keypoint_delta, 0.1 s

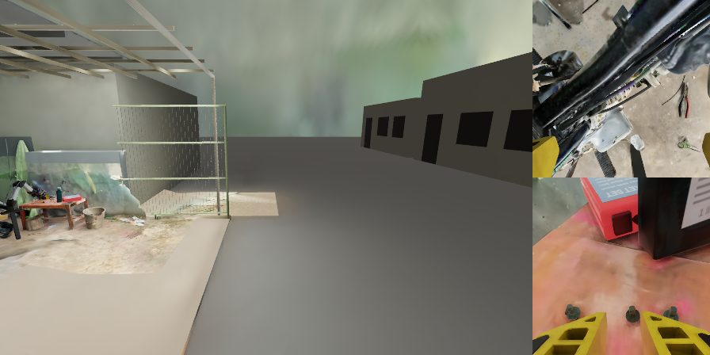R -3352 1120 3611, 83 38 40, 41 5 -91, 21. L -3995 868 2676, -38 90 21, 46 -1 89, 94. Camera 1173, 0 22 98, 100 0 0

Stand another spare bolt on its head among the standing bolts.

R482481463404539555441538573 L500500500
